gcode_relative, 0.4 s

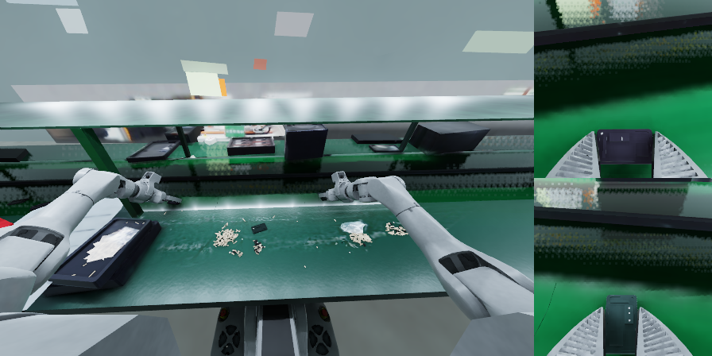R 560 -292 27, 72 11 -68, 16 -99 1, 36. L 523 542 30, 63 -9 -77, -16 -99 -1, 64. Base. Camera -116 24 588, 84 1 -55, 0 -100 -1

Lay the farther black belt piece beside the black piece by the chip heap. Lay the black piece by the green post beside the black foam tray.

T1 G91 G1 X0.8 Y0.7 Z2.1 A0.2 B-0.1 C0.0 S17.6
T2 G91 G1 X0.0 Y-2.1 Z0.9 A-0.4 B0.0 C0.0 S44.4
